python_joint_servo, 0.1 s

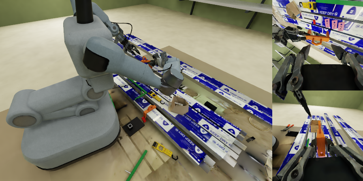R joints -1 70 -54 66 42 6 -52, 469 186 355, -17 89 -42, 96 25 12, 26. L joints 66 22 4 -133 40 7 10, 395 275 405, 62 -30 -72, -21 83 -52, 71. Camera -43 -671 973, 29 64 -71, 91 -41 0
right.servo_j([-0.026, 1.222, -0.935, 1.147, 0.735, 0.109, -0.902])
right.gripper.move(0.026)
left.servo_j([1.147, 0.393, 0.069, -2.318, 0.704, 0.118, 0.169])
left.gripper.move(0.071)

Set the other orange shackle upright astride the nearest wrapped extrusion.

right.servo_j([0.056, 1.258, -0.985, 1.168, 0.580, 0.175, -0.903])
right.gripper.move(0.007)
left.gripper.move(0.072)
